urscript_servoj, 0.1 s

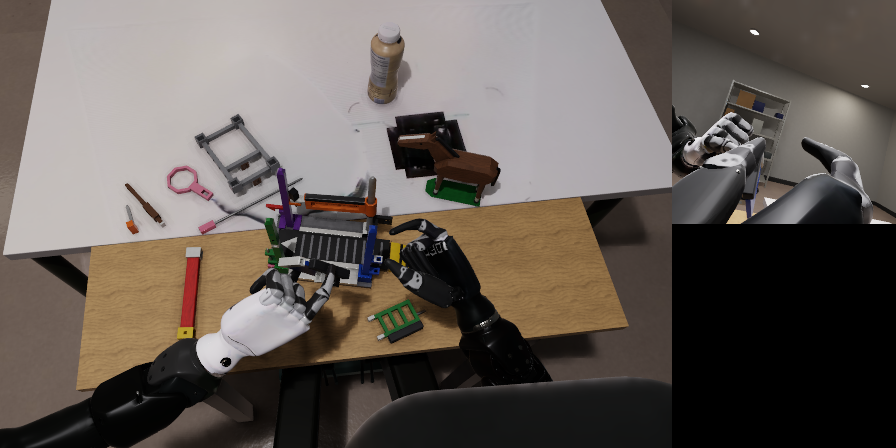R joints -14 -12 21 -29 26 10 -8, 369 -25 289, 9 89 45, 93 -24 29, 30, tips -1 91 172, -1 140 179, -14 100 120, -32 100 120, -50 102 118. L joints -33 53 -61 -28 93 25 22, 366 77 234, 82 -54 -21, -26 -67 70, 59, tips -2 87 168, -7 157 175, 7 102 116, 26 106 115, 44 111 111. Camera 117 64 872, 44 -3 -90, -8 -100 0
servoj([-0.2484, -0.2122, 0.3720, -0.5014, 0.4587, 0.1815, -0.1362]) # right
rq_move(179) # right
set_thumb([-0.001, 0.091, 0.172]) # right
set_index([-0.001, 0.140, 0.179]) # right
set_middle([-0.014, 0.100, 0.120]) # right
set_ring([-0.032, 0.100, 0.120]) # right
set_little([-0.050, 0.102, 0.118]) # right
servoj([-0.5832, 0.9166, -1.0572, -0.4967, 1.6239, 0.4305, 0.3820]) # left
rq_move(97) # left
set_thumb([-0.002, 0.087, 0.168]) # left
set_index([-0.007, 0.157, 0.175]) # left
set_middle([0.007, 0.102, 0.116]) # left
set_ring([0.026, 0.106, 0.115]) # left
set_little([0.044, 0.111, 0.111]) # left

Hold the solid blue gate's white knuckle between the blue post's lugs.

servoj([-0.1948, -0.1644, 0.4234, -0.4168, 0.4248, 0.0963, -0.1239]) # right
rq_move(183) # right
set_ring([-0.032, 0.100, 0.119]) # right
rq_move(215) # left
set_index([-0.007, 0.156, 0.175]) # left
